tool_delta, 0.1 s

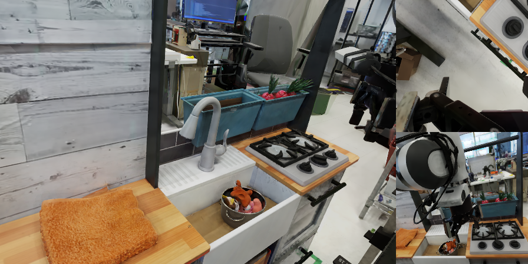R 410 218 536, -2 100 1, 18 -1 98, 90. Camera 519, 6 44 89, 99 -13 0

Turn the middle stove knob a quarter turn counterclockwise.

R498538526501498498500
